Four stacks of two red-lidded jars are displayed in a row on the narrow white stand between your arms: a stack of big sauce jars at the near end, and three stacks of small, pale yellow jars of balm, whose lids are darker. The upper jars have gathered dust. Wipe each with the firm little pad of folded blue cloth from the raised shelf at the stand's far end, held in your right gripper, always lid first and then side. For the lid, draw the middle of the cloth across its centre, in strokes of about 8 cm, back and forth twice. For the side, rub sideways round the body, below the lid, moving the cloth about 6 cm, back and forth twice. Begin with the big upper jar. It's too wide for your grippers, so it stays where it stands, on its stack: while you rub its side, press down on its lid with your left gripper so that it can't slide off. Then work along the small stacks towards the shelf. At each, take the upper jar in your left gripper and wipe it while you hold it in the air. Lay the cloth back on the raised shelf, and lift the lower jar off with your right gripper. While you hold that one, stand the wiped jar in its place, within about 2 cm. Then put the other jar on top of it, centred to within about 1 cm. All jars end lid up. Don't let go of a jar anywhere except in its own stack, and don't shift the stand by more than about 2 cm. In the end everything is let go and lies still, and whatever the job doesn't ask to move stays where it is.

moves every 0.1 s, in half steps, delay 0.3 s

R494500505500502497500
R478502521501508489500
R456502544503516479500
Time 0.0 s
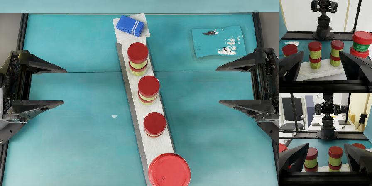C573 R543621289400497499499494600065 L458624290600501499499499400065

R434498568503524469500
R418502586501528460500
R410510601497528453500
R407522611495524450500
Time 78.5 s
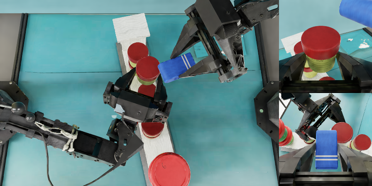C573 R519615296433570474462497592039 L505639304532520592594504466051

R487522506 L505478491501504494490
R488520505 L504478492501502494490
R490520503 L504478492501502494490
R490522503 L504480492501502494490
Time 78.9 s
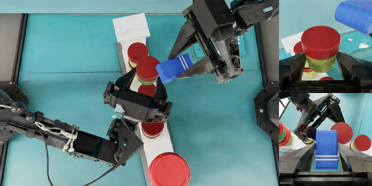C573 R518616297433570474462497592039 L506639304532520592594504466051

R490522503 L504480492501504494490
R488520505 L504480492499504496490
R488518505 L504482492499504496490
R488518505 L504482492
R488518505 L502480493
R488518505 L502480493
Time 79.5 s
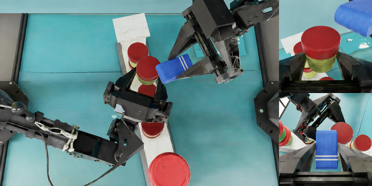C573 R518617297433570474462497592039 L506638304533520592594504466051

R488518505 L502482493
R493512504 L502480493
R494506502 L502480493
L502480493
L502482493
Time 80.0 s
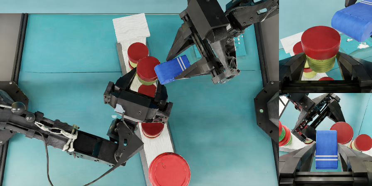C573 R517619297435571474462499592039 L506638304533520592594504466051

L502480493
L502482496
L502482496
L501482494
L501482494
R498504501 L502482496
R498510501 L502482496
R497520500 L502482496
R498530501 L502482496
R499530498 L502482496
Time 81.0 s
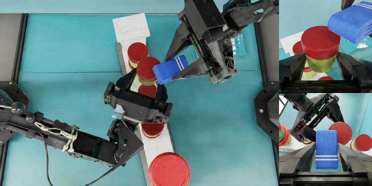C573 R516619297434571474462498592039 L506639304533520592594504465051

R500526500 L500482497
R485520504 L500482497
R472516507 L500484497
R449514517 L502484499
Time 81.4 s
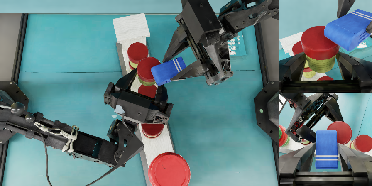C573 R515622297433570474462498592039 L506638303533520592594504465051

R431510523 L502482499
R451510520 L502482499
R448510519 L503480497502502493490
R440508524 L503478497503502495490
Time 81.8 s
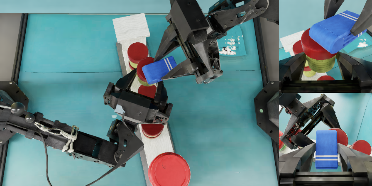C573 R506622299433570474461498592039 L506639303533521592594504466051

R454506520 L503480497503502495490
R464508517 L502480499
R465506514 L502480499
R492508509 L502480499
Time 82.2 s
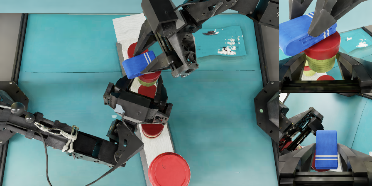C573 R498622302434570473461498592039 L506639303533521592594503466051

R523508499 L502482499
R556510490 L502482499
R580512483 L500484500
R561516489 L498484504
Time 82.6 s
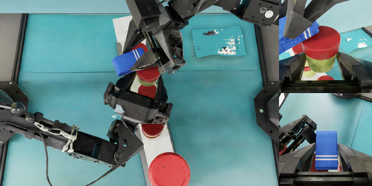C573 R494622303433570474462499592039 L506638303534521592594503465051

R564518489 L497486505
R574520483 L496486508
R559520490 L496486508
R549522493499500493490 L496486508
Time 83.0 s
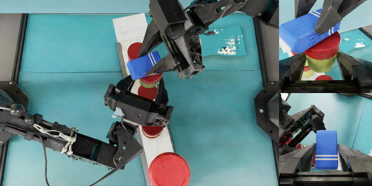C573 R504621300432569474462498592039 L507638302535520591593503464051

R547520494499500493490 L496486508
R521520501499502493490 L496486508
R491518510498502494490 L496486508
R457516520 L496486508
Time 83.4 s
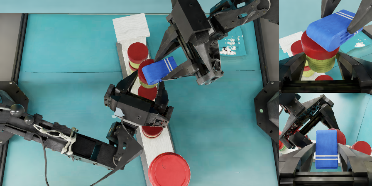C573 R513622297433569474461497592039 L507638302535520591593503463051

R435512528 L496486508
R454512523 L498486507
R451512522 L501484507
R439510527 L499482506
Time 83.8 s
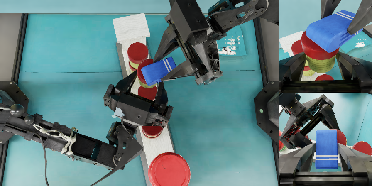C573 R507622298433569473461498592039 L506638302534521592593503464051

R454508523 L499484506
R464510519 L499484506
R466508518 L499484506
R493508511 L499482506
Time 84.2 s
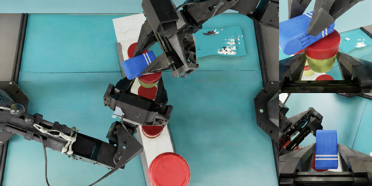C573 R497622302433569473461499592039 L506638302534521592593503465051

R523510502 L499484506
R556512492 L499484506
R579514486 L499484506
R562516490 L498486507
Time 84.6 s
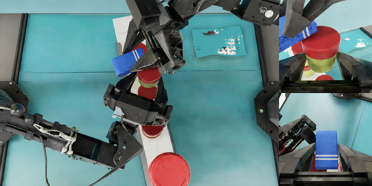C573 R494622303433569473462499592039 L506638302535520592593503464051

R564518489 L497486505
R574520486501500494490 L495486507
R559520490502500493490 L496486508
R550520495501502494490 L496486508
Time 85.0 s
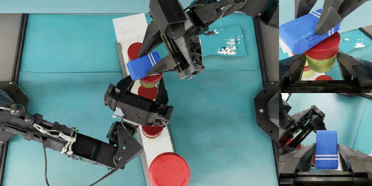C573 R504621300432569473462498592039 L507638302535520591593503464051

R549520493501502494490 L496488508
R541510502499500493490 L496488508
R529498513499500493490 L496488508
R521490535501492494490 L496488508
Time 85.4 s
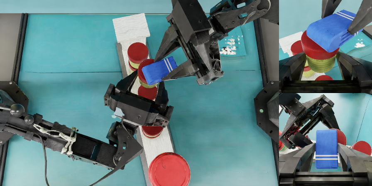C573 R513622297432569474462497592039 L507638302535520591593503463051

R517484551502484496490 L496490508
R512490565500474497490 L497492505
R509496570499468498490 L498496504
R506502570496464498490 L498498504
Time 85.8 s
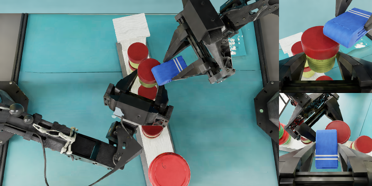C573 R517621299436571470455498589039 L506637302535519592593503464051

R506502570497462497490 L499498506
R506510560499462498490 L499498506
R505510550497460500490
R503518529498466501490 L500506503
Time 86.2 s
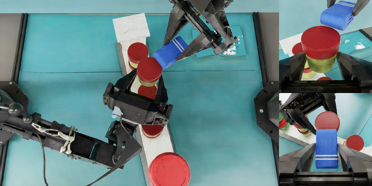C573 R518622312448572454433499574039 L506636303535518592593502464051

R503524513497474500490 L498508504
R504522502498480501490 L498508504
R503516500498484501490 L500508503
R503508497498488501490 L500506503
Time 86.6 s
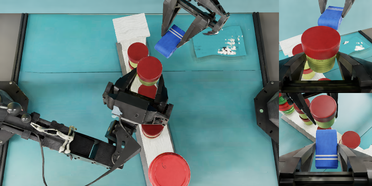C573 R518626317457572445420499561039 L506635303535518592593502464051

R503506497498490501490 L498508504
R502504496500492503490 L498508504
R499504493500492503490 L500508503
R500504490500492500490 L500508503
